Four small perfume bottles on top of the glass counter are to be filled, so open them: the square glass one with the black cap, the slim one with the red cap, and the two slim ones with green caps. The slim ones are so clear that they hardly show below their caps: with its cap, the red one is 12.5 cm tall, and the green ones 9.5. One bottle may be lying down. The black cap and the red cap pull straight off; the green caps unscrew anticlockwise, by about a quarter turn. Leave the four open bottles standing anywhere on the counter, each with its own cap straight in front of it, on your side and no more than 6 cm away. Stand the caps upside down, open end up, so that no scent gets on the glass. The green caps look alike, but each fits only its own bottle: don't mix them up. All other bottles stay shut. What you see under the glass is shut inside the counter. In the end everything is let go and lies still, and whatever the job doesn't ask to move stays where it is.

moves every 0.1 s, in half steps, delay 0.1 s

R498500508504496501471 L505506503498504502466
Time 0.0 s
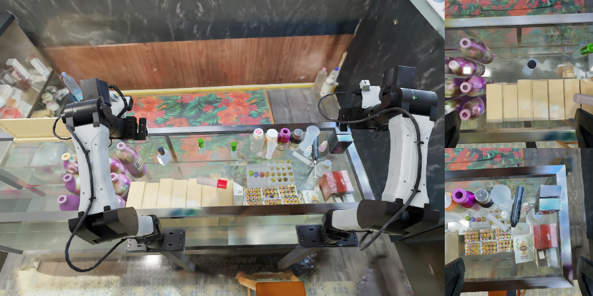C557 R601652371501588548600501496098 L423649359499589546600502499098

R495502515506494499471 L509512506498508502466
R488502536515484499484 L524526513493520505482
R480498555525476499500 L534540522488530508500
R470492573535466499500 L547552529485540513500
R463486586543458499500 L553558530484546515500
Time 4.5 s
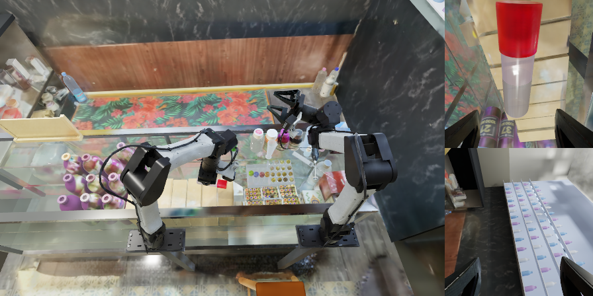C557 R535650397407481531519402497070 L477707353484599502484499401064

R491512496
R494512499
R494512501
R493512503
R493514503
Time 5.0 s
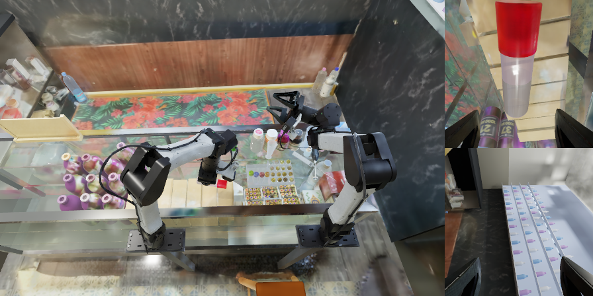C557 R535650396406481529518402493070 L477707353484599502484499401064

R495512503
R498508502
hold
hold
hold
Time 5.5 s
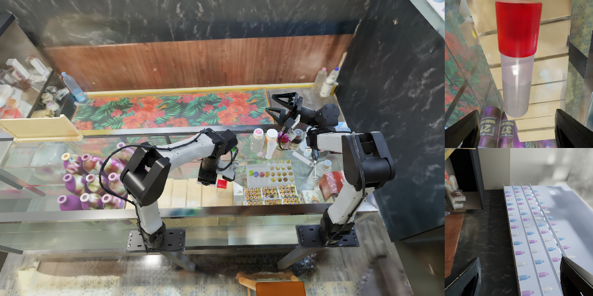C557 R534652396406481529518402495070 L477707353484599502484499401064

R500496498 L502506502500502500500
R503492497498498500500 L503514503502504500500
R504484489498496500500 L503532503502506500500
R504476480500494500500 L503552503502508500500
R505466468500492500500 L507562508502508498500
R507456459500490500500 L508568512503508497500
R505448450500488500500 L511554517505508495500
R501446447500488502500 L512540519505506495500
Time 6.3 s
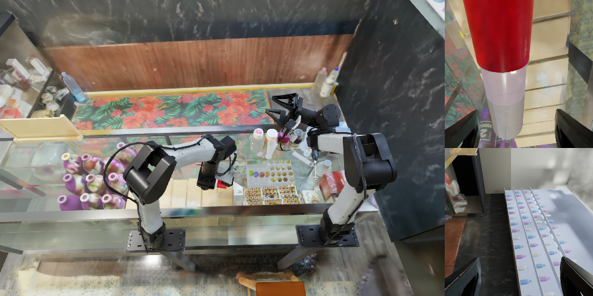C557 R534651393405482525517402495070 L475716351482598499483496402064

R497456446498488502500 L514524519508506493500
R495462446496488501500 L513518517505506495500
R490464443498486502500 L510514512505504497500
R484462441498486500500 L508512510505504497500
R480466442498486500500 L508512510
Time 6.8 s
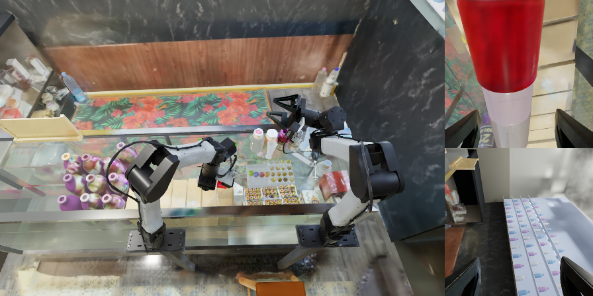C557 R533645384404482519518402496070 L476718352483599501481498402064

R479470444498488500500 L506512510
R476478448496488501500 L506508510
R475486454492490500500 L503506507
R472490457492490500500 L502504502500502500460
R472488459492490500500 L500502500500502500460
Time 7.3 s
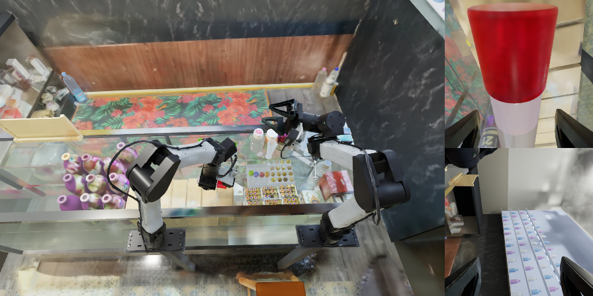C557 R527642374402481510519402495070 L476720353484599503480500402055

R469490465494492501500 L500502500500500502460
R468492469494494501500 L498500500500500502469
R467496474496496501500 L498498500500500502469
R466496478496498501500 L498496500500500502469
R465498484498498502500 L498484500498498500490
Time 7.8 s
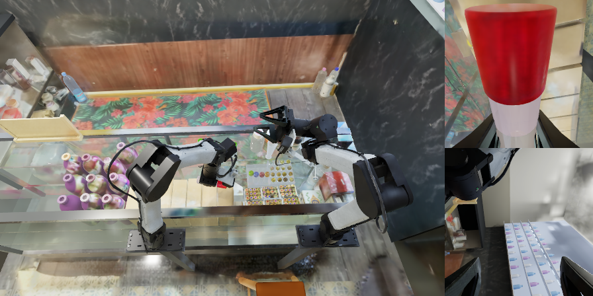C557 R520643366402482501518402498070 L477720353484599503480500402031

R464502488498498502500 L498472500
R460504494498498502500 L498458500499492496490
R459512501496500501500 L498444500500486492490
R452518512494500501500 L499442504504474482490
R451518518494500501500 L501440506506462473490
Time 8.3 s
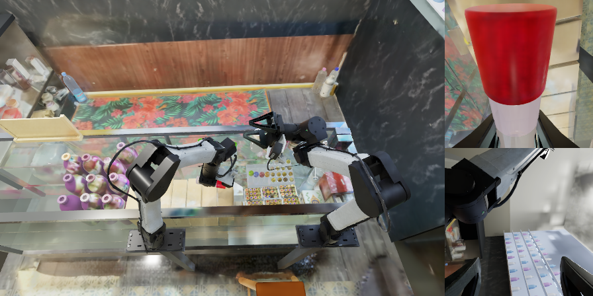C557 R511645361402482494518402499070 L475719353484599502481499402031

R450516524496498501500 L505444505506454464490
R447508529500498502500 L506454499503450460490
R451500530503498503500 L509464496501448459490
R455496529507500506500 L518464500501446455490
R470488524507502506500 L525458505504446454490
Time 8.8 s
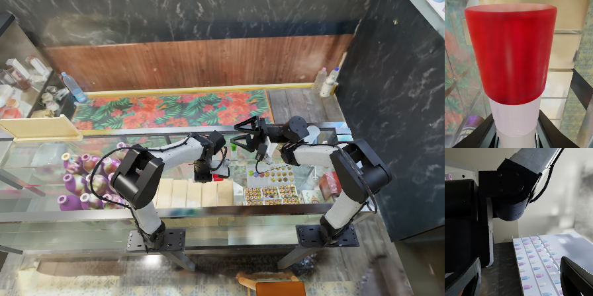C557 R501654363402484490515401506070 L472713353497600502506502400031

R479484522507502506500 L531454509504446452490
R490474516509504508500 L533450509503448449490
R495472513509504508500 L535448510501448449490
R498472510507504508500 L535444510499450447490
R498472510507504506500 L537440510497450446490
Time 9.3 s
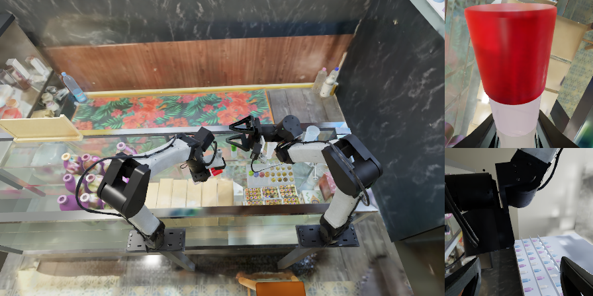C557 R498655365402484489515401505070 L472710352516599503535498406031

R497474512505504505500 L539434510497450446490
R497474512505504505500 L539430510495452446490
R498478510503504505500 L541424509496454444490
R499486506 L541422509494454443490
R499494504 L541418509492456443490
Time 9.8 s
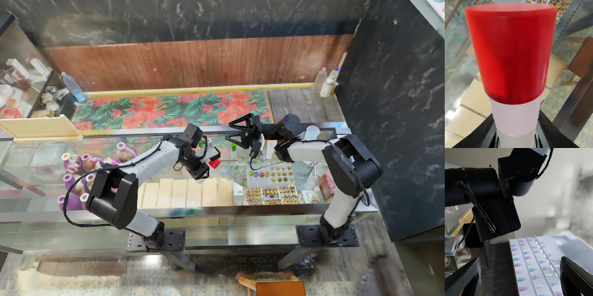C557 R497653366402482490518402503070 L474704352536593507558484420031

R500496502 L541414509490458441490
L541410509488460440490
L541406507488460440490
L544400505487464438490
L542396505487466438490
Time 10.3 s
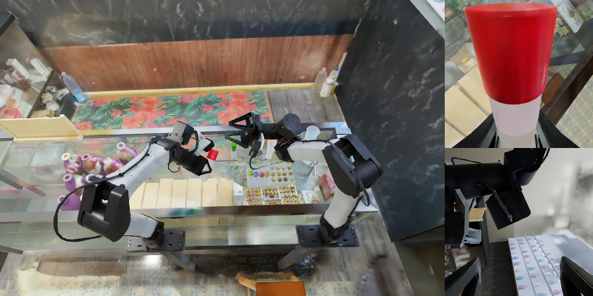C557 R497652366402482491518402503070 L478695351555583511570462440030

L540390503485468437490
L541386501483470437490
L539382498481474437490
L539380498481476435490
L538378496479480434490
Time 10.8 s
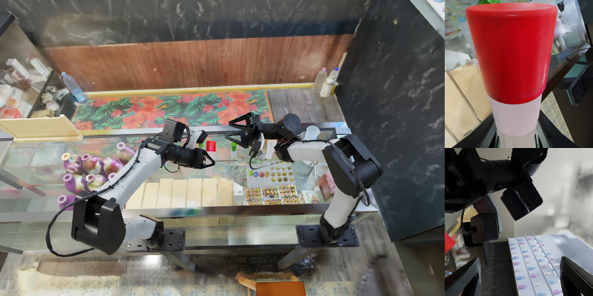C557 R497652366402482491518402503070 L482683351572567516567437462030

L537374492479482434490
L535370489477488434490
L531372488479492436490
L525390489487496448490
L523398487489500455490
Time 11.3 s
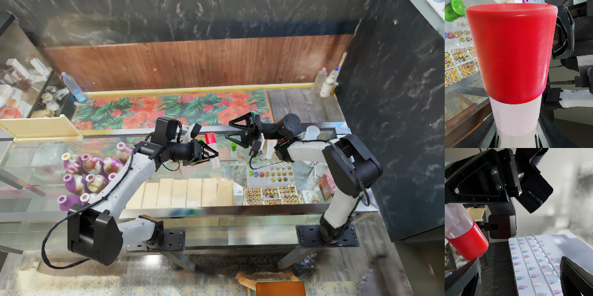C557 R497652366402482491518402503070 L486670351586547517550415484030

L519404486491504457490
L517406485492504459490
L516410485496506462490
L512422484502506470490
L510424484506508473490
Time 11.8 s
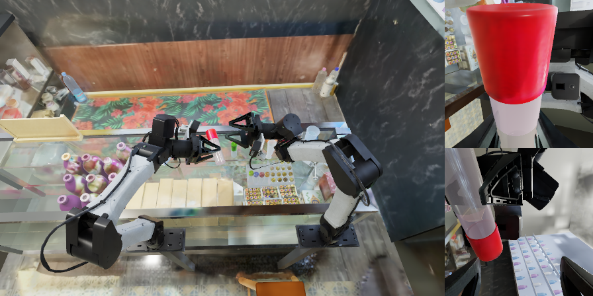C557 R497652366402482491518402503070 L488662350592535515536407498030

L508428483505508475490
L508428483505508475490
L508428481506508473490
L506430481509508475490
L506434481511508478490
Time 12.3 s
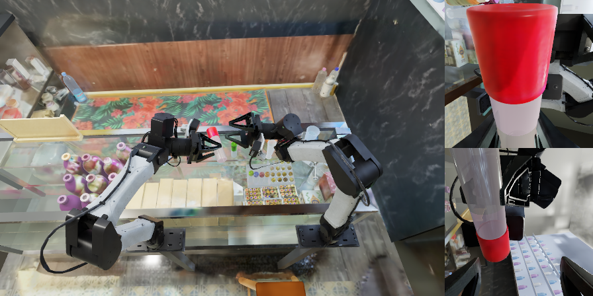C557 R497652366402482491518402503070 L489659350595530514529404504030

L506434483512510480490
L504440482512510482490
L504444482514510483490
L504446482516508485490
L501446484516508485490
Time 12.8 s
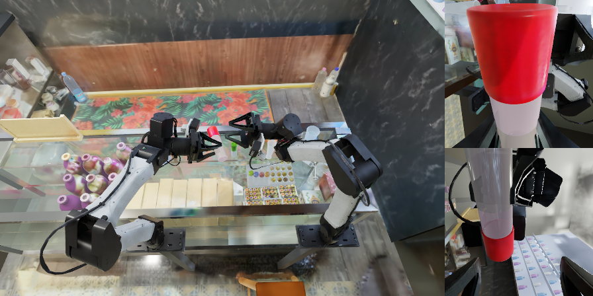C557 R497652366402482491518402503070 L490657350596526513526404507030

L502450482515508487490
L501456484515508489490
L500468490512506492490
L500482498507502495490
L500492502
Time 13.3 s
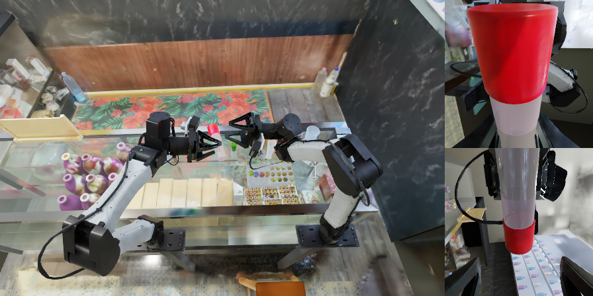C557 R497652366402482491518402503070 L490652348597520511520402500030

L499496504
hold
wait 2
R495496497
R487492495
R471486492
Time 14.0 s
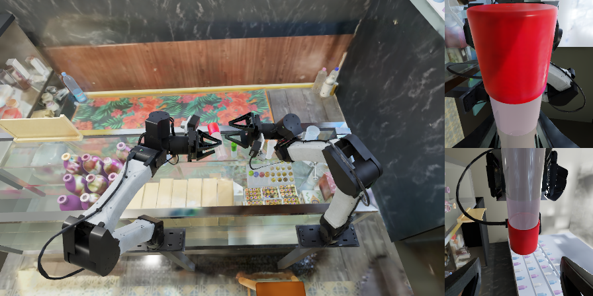C557 R497652366402482490518402503070 L490651348598519511519402499030

R459482493
R447484497
R444488502498506498500
R453496508497508495500
R464506515497508495500
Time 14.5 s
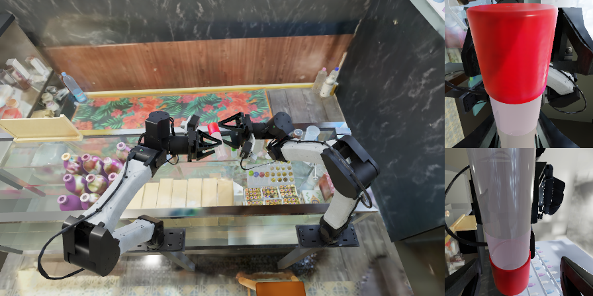C557 R488647361403480486520402501070 L490651348598519511519402499030

R478516518495508495500
R488520518495508495500
R493516515495506495500
R495512513497506495500
R496512511497506495500
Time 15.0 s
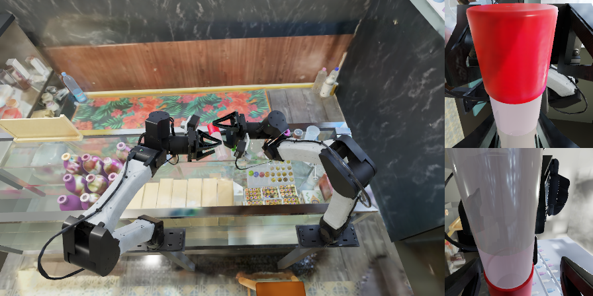C557 R485647362403480488519402502070 L490651348597519511520402499030

R496512509499504496500
R498508508
R499506504
R499502504500502500460
R500502502500502500460
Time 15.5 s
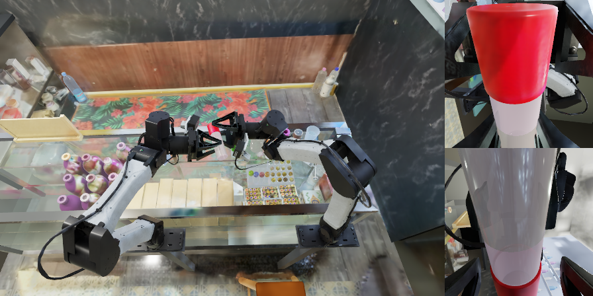C557 R484648363402482490518402502061 L490651348597519512520402499030

R500500502500500500460
R502498500500500502466
R502498500500500502467
R502498502500500502467
R497498512
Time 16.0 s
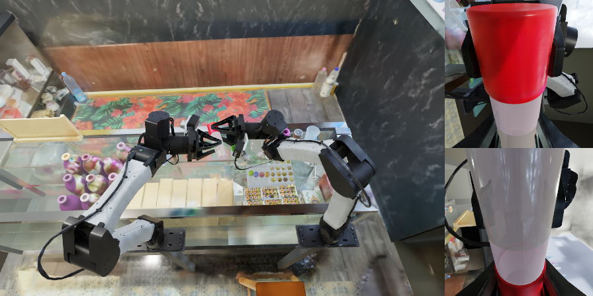C557 R484648364402483490517402502034 L490651348597519512520402498030

R495498523
R486498544499498506490
R481498559496496507490 L504500493
R476496575494496509490 L506498489498506500490
R473490588492500510490 L511496478497514497490
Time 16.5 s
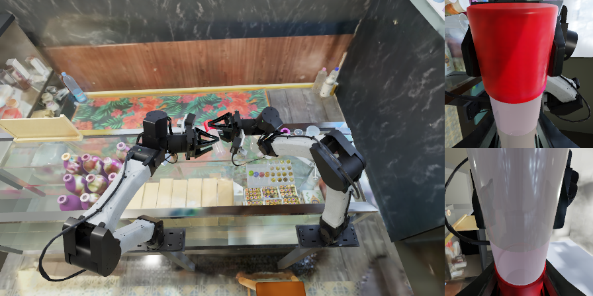C557 R481649367403481483519402502034 L488652352596521520522402499030

R466482599487502514490 L518492465497520493490
R463474607484504515490 L525488452496528491490
R460468608480504516490 L532488437494536490490
R459466606474506515490 L539490423488546487490
R470478565476500509490 L529492443492534490490
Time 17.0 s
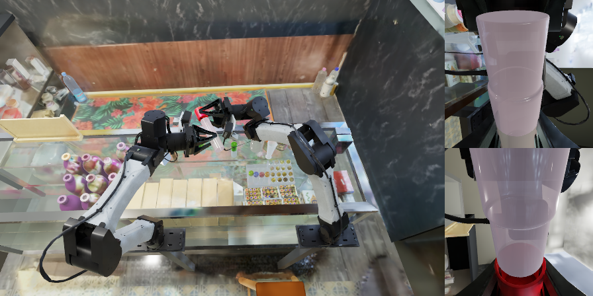C557 R473647382407475475525403502034 L488652353595522523523403499031

R473482529481490504490 L509494475497516495490
R474484515485484503490 L502498492498506498490
R473486513487482501490
R472498504488480497490 L499502506
R476508497489480494490 L501502506
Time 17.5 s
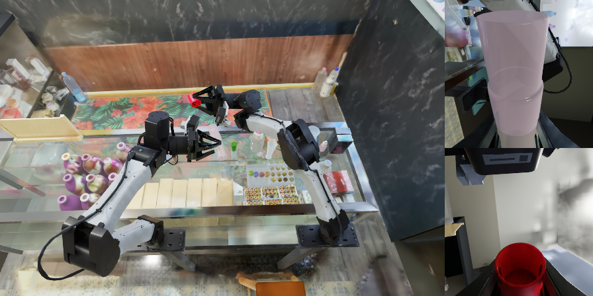C557 R468641390409467473531405509034 L489651348598519510519402499031

R479508493491480494490 L501502506
R481510494491482494490 L501502506
R481512494491482492490 L499502506
R479516493492482490490 L499502506
R483518494492484490490 L499502506
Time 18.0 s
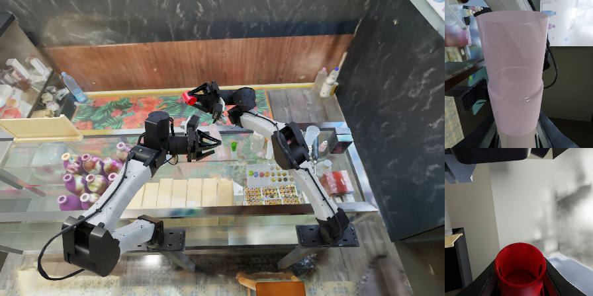C557 R465639390413466465532406513034 L489651348598519510519402499031

R487520495490488490490 L501502504
R488522497488490489490 L501502504
R490520500490492490490 L499500504
R490520500492494490490 L499500504
R490522500492496490490
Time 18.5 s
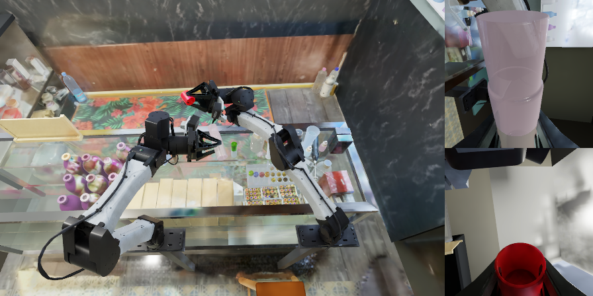C557 R464639389414466461531406514034 L490651348598519511519402499030

R492520500492496490490
R491518504491498492490
R493516505493498494490
R496514507495500495490
R497512505
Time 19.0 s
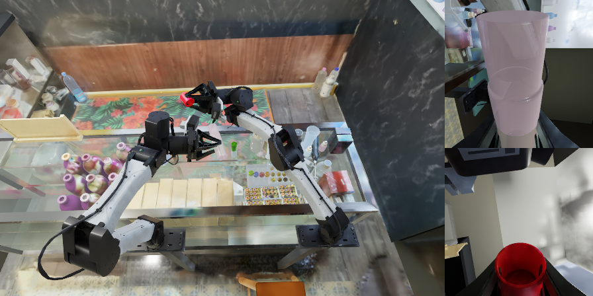C557 R463640389414468460528405517034 L489651348597520512520402499030

R499508504
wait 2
R502496500
R502496500
R508496502502502502490 L496500501
R512496503500502502490 L491502502
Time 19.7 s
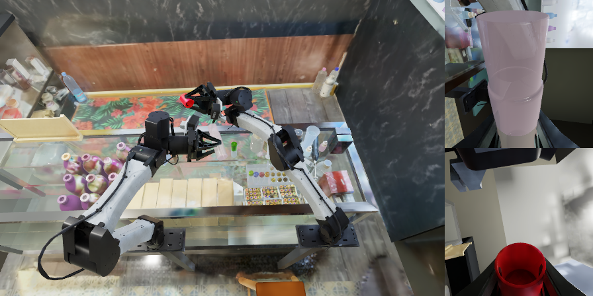C557 R463642389414469460525405519034 L489651348597520512520402499030

R526486504491502502490 L486512509507498504490
R540462503487504505490 L482524517511498506490
R557430494477506509490 L488546528518496512490
R573384491474510517490 L494568538521494515490
R568362488487510522490 L496558528515494514490
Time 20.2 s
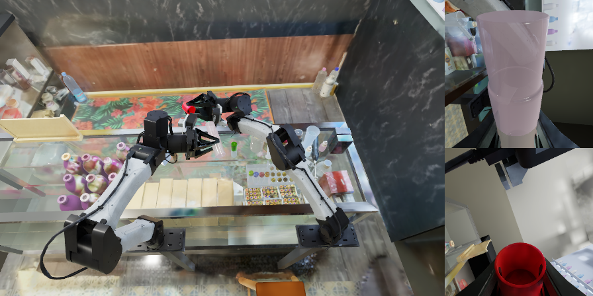C557 R463653392411471466516408537034 L488654352597521515522403493030

R554368487501510525490 L497542516512496509490
R552386487491510523490 L503542523520494511490
R557406490474512517490 L511558535530492515490
R568408490464514515490 L521580545535490520490
R578390488463516519490 L528586549540488523490
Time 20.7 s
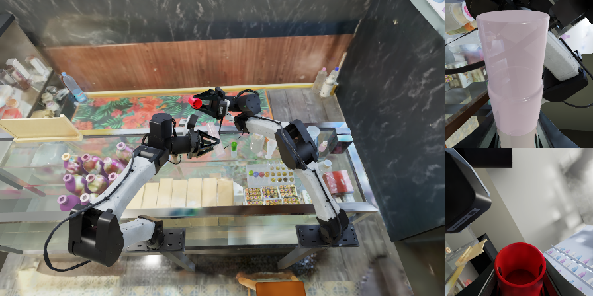C557 R469644392409465476519416551034 L489663357594526522530406485030

R583386487465520521490 L537576549548486525490
R582394489465520519490 L540568550554484526490
R578414490463520519490 L547560547558482527490
R573428493462520516490 L549556547560480527490
R573444495460522514490 L552550542560478527490
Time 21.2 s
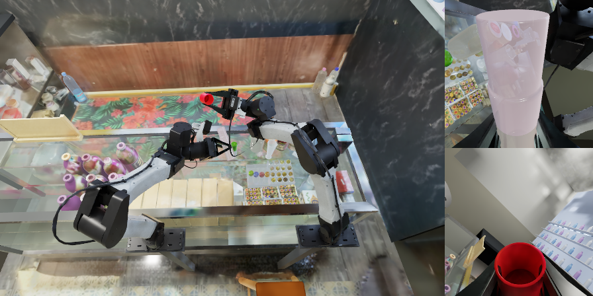C557 R480637391408460497526435571034 L499680362588535533545417467030

R571450495461522512490 L552544542562476528490
R571456493463524512490 L552538536562476528490
R571460493463524510490 L548534533562474528490
R572472491465524511490 L545530526560472525490
R572478491465526509490 L542528523560472525490
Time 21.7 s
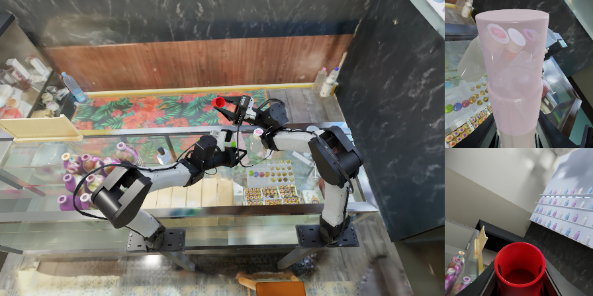C557 R490640390408465520534458584034 L513692364578538550561440448030

R572486491467526509490 L535526518560470527490
R570490490469526510490 L529524517558468527490
R568492488471528510490 L519522514558468527490
R568496488474528509490 L514520513558466525490
R567498486476528509490 L503518515557466522490
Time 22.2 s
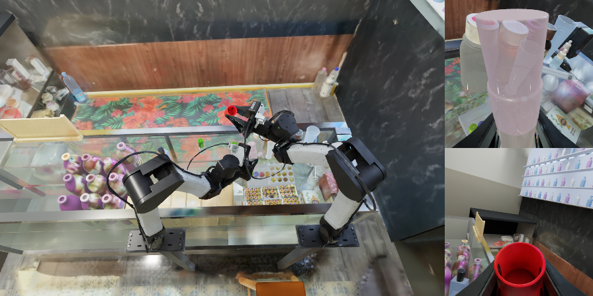C557 R500650388412477541545481587034 L523704362565534568576471442030

R563498483478526508490 L495518513555466522490
R559500482480526508490 L488514516548468516490
R557500482482526508490 L484512517541472511490
R555502481486526507490 L486504517530478502490
R552502478488524508490 L490500516523484497490
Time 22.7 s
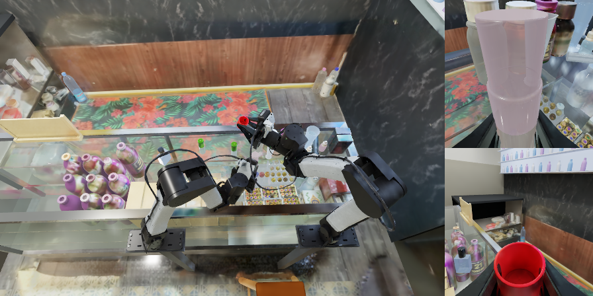C557 R511662386419492559559497581034 L524717362551526582585499448030

R548502478490524508490 L496498511516488493490
R546500477490524508490 L498502508511492494490
R545498479492526509490 L499502504509494496490
R545498479492526507490 L499502504507496497490
R547500481494526507490 L500502502504496499490
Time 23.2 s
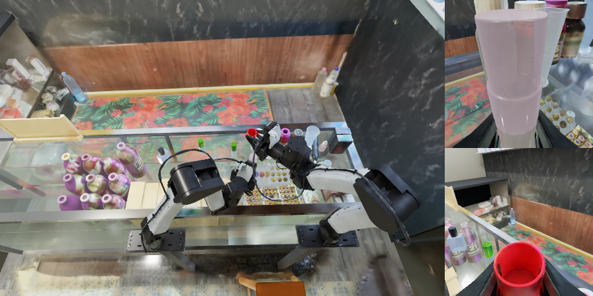C557 R520674381429506570570506571034 L523719363547520586588501452030

R545502481494526507490
R545504481496526507490
R543504481497528505490
R545502483499530506490 L498502502502496500524
R545502483499530506490 L498502502502498500524
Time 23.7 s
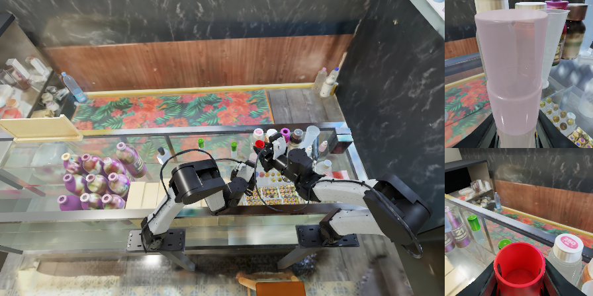C557 R528686376440519578580509559034 L523719364547519586588501452031

R546504485499532506490 L497500497502498500522
R546506485499534504490 L493498492
R546508485501536504490 L487488477500504500500
R547510483502538502490 L479482463500506502500
R547514483502542500490 L469462454500506502500
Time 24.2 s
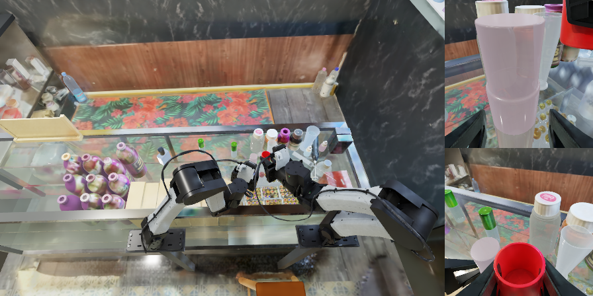C557 R536697370456531584589506545034 L523719362546518587588502453054

R546512485504546501490 L469430454
R533506491508542502490 L471402471
R520510494508538502490 L470404487500494500500
R513498499509530506490 L470438496496494507500
R491488502512520513490 L463456500493490515500
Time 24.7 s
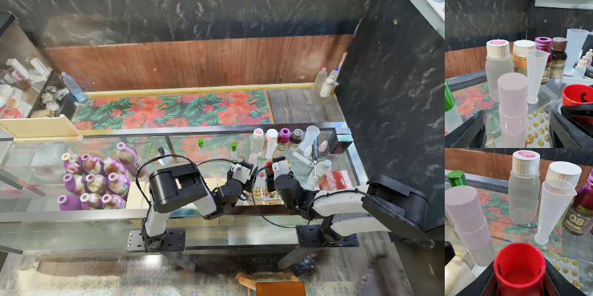C557 R541708365476538589596496528034 L520702357549511587587497451054

R472478506512512519490 L456464503490488516500
R456478505512506521490 L454454506490484516500
R434474504515500526490 L447442509492482510500
R417470505518496532490 L445442511492482510500
R425462508518496532490 L453464508492484509500
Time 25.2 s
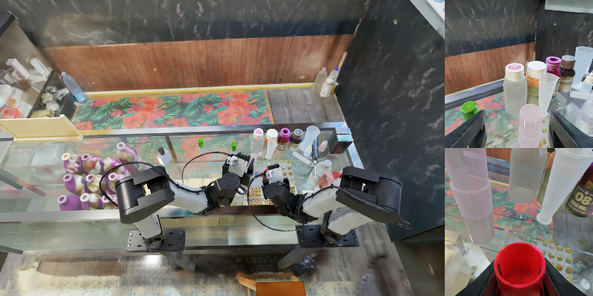C557 R539716361480542589596488527034 L515689357542513590590500457054

R432464510517498534490 L462482506492488509500
R436464513517500536490 L470498506492490509500
R438474511515498534490 L472498506492492507500
R446474513513500534490 L476490505494494501500
R452468516513502534490 L482486506495494497500
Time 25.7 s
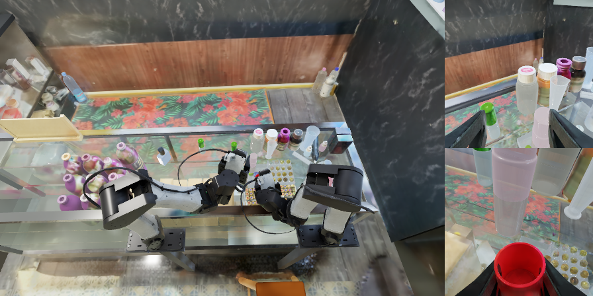C557 R532722360476540588594489531034 L511685357538516591592504461054

R461474512510500529490 L484488507497494495500
R465480509509500524490 L486490507497496497500
R470484508508498522490 L487490505497496497500
R472484506504498517490 L487490505497496497500
R474490505503496515490 L489490504
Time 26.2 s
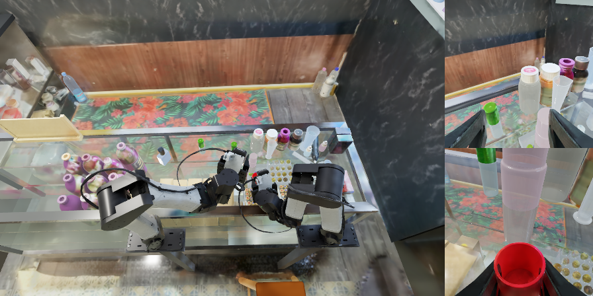C557 R529722361474535590595495529034 L510685357536517592593504462054

R477496503501496513490 L493492503
R476498505501496513490
R481498504502496511490
R483498502500496508490
R485498501499496506490
